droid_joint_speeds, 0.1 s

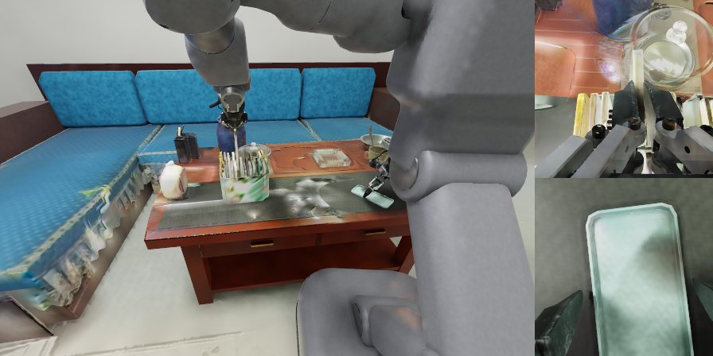R joints -5 55 -83 111 94 -23 49, 284 -9 14, 24 24 -94, 70 -72 0, 88. L joints 153 -38 -97 -121 -81 20 -7, 308 565 271, 69 16 -71, 23 -97 0, 8. Camera -485 389 550, 85 5 -53, 6 -100 0

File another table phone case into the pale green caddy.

[0.00, 0.00, -0.01, -0.02, 0.00, 0.01, -0.01, 0.00, -0.06, 0.20, 0.46, 0.19, 0.11, -0.38, -0.08, 1.00]
